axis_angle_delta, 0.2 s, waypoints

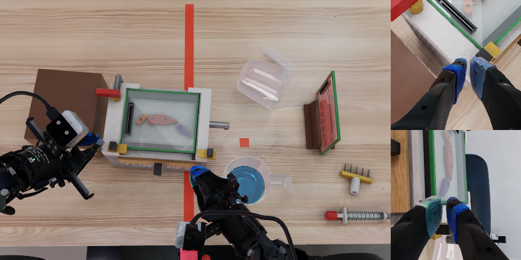R 199 -12 151, 78 56 -28, 40 -10 91, 4. L 252 153 155, 49 -59 -64, -77 -64 1, 5. Camera 44 -13 896, 29 0 -96, -1 -100 0

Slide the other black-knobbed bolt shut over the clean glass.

right position: -0.2 -3.1 0.7; rotation: 0.46 0.62 -0.64 5.8; gripper: 0.4
left position: 0.1 0.0 0.7; rotation: 0.65 -0.52 0.56 0.7; gripper: 0.5
